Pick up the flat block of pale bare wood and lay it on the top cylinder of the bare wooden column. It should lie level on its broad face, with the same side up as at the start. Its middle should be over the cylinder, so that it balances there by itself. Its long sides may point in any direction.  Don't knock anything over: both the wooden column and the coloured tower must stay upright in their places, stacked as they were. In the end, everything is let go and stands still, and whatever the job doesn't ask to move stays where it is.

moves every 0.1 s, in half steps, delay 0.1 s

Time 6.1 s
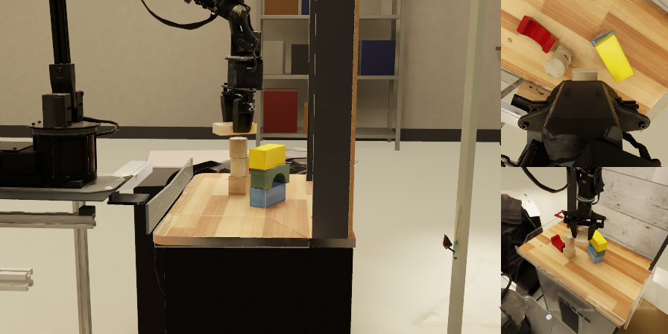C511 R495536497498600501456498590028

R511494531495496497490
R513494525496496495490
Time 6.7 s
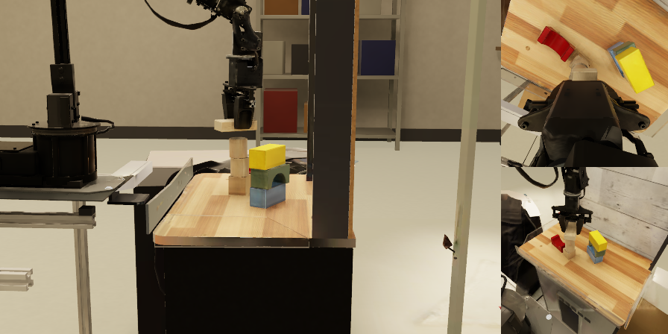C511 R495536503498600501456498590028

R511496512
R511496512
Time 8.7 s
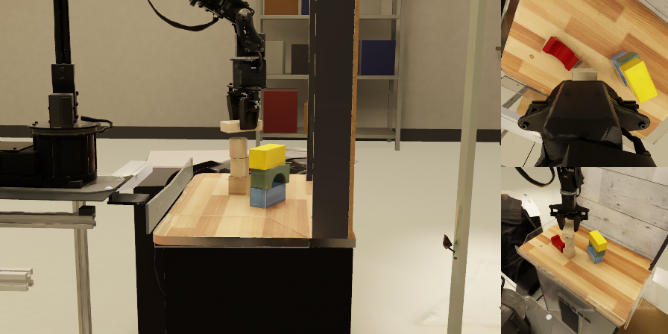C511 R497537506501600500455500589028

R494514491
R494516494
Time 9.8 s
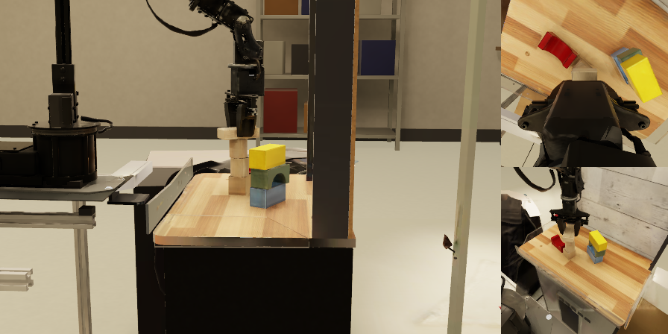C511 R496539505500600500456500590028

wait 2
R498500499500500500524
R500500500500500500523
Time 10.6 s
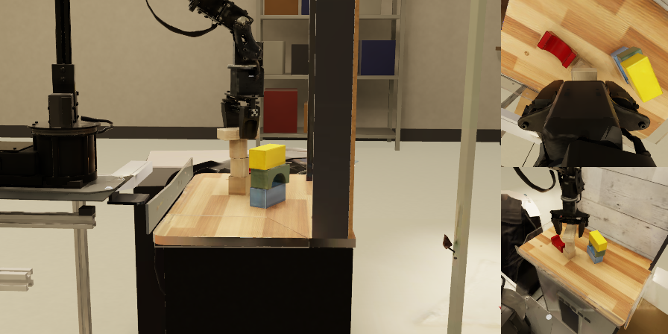C511 R496539505500600499456500590050

hold
R503466499
R508434503502498497500
R493416507
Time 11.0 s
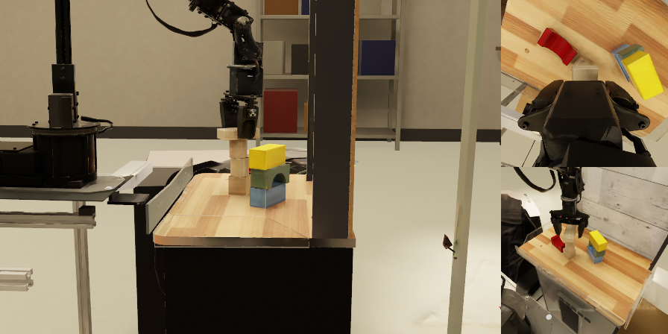C511 R495538505497600499456499590050

R484400511501500491500
R486436510502500494500
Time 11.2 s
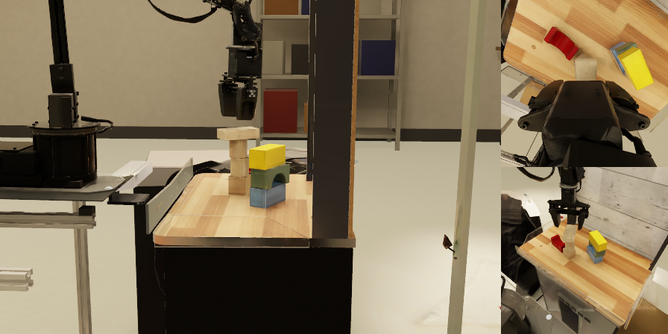C511 R494530505497600499455499589050

R500472507502500494500
R500490507
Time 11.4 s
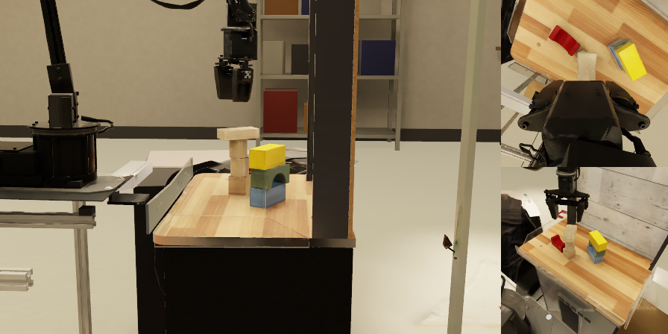C511 R493525505499600500456500590050

R500490504
R500490504
R500490507
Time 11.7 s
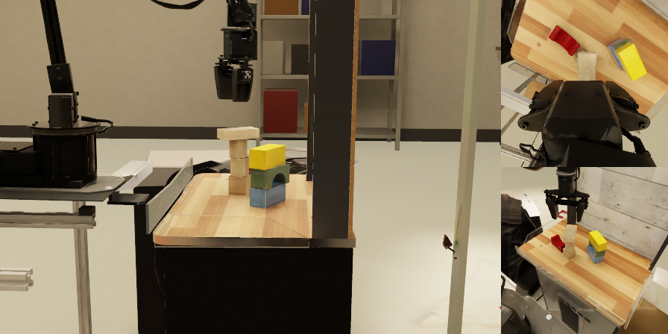C511 R493525505499600500456500590050

R501490506
R501494503
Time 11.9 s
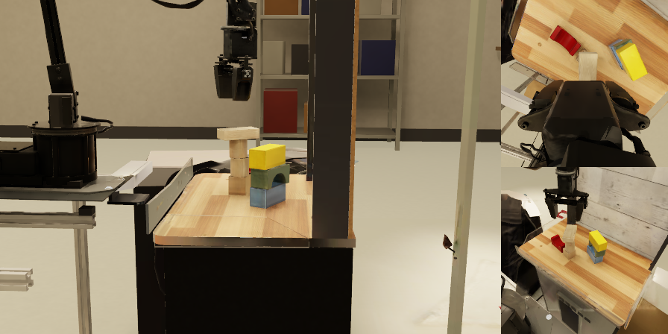C511 R493525505499600500455500589050

R499496502
hold
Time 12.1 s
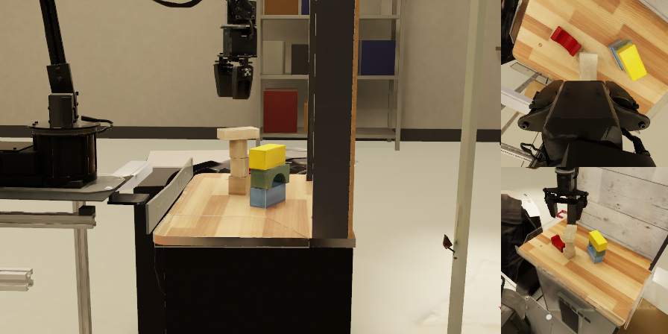C511 R493524505500600500455500589050

hold
hold
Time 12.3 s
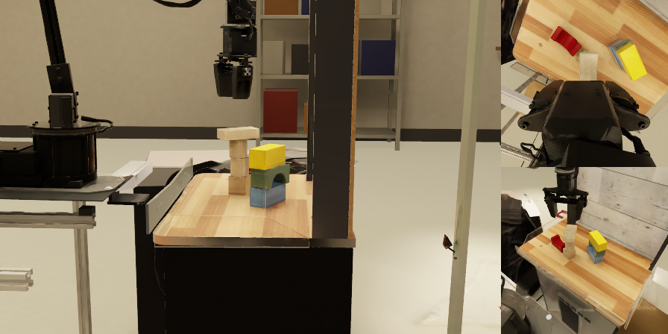C511 R493524506500600500455500589050

hold
hold
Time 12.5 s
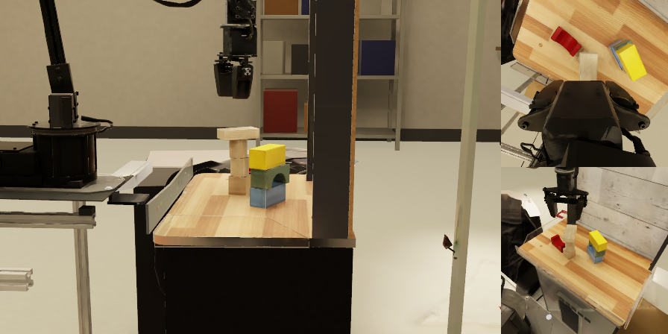C511 R493524506500600500455500589050

hold
hold
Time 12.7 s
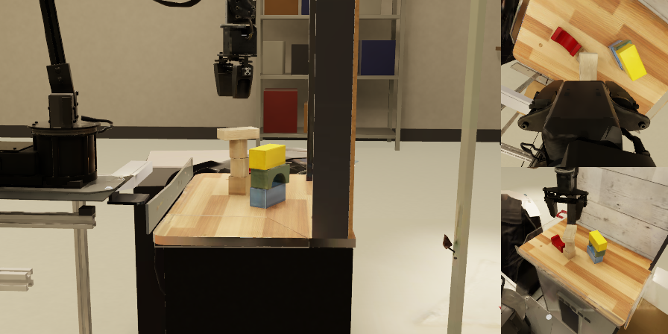C511 R493524506500600500455500589050

hold
hold
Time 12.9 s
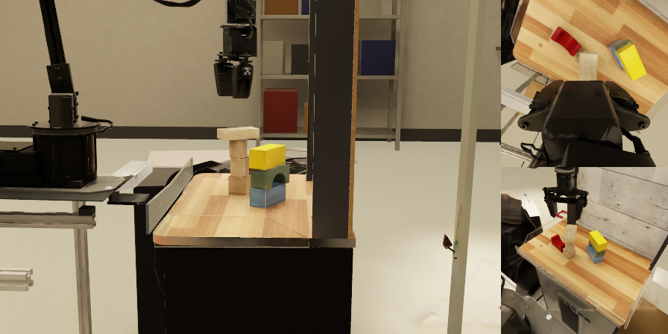C511 R493524506500600500455500589050

hold
hold
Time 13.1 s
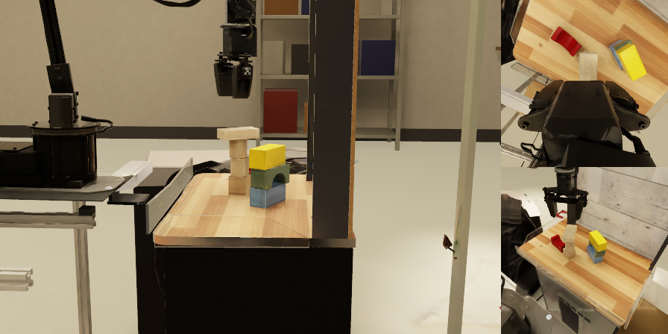C511 R493524506500600500455500589050

hold
hold
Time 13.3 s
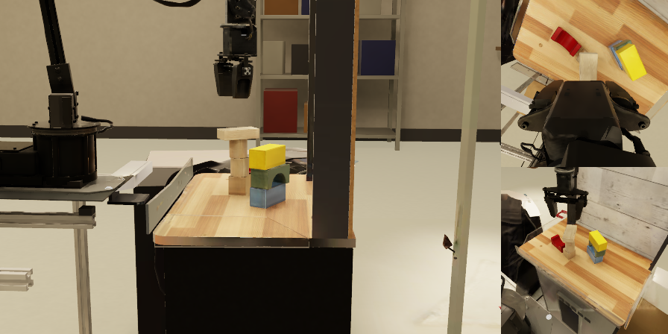C511 R493524506500600500455500589050

done
